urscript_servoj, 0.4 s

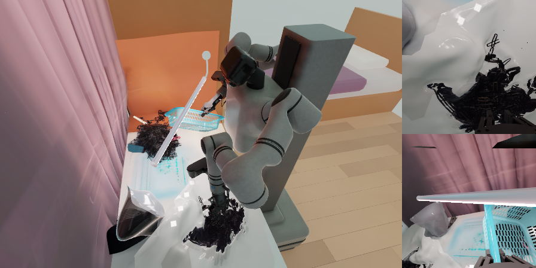R joints -81 99 -94 -124 -60 -56 96, 151 -211 219, 79 39 -48, 24 -90 -35, 15. L joints -48 -73 152 120 115 86 -198, 180 265 91, -7 21 -98, -91 -42 -2, 25. Camera 330 615 840, -15 -73 -67, -98 20 0
servoj([-1.4181, 1.7329, -1.6427, -2.1696, -1.0547, -0.9796, 1.6803]) # right
rq_move(195) # right
servoj([-0.8403, -1.2782, 2.6547, 2.0861, 2.0129, 1.4960, -3.4622]) # left
rq_move(152) # left

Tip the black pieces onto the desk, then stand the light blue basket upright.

servoj([-1.4911, 1.7880, -1.8106, -2.2340, -1.0766, -0.8848, 1.8609]) # right
rq_move(255) # right
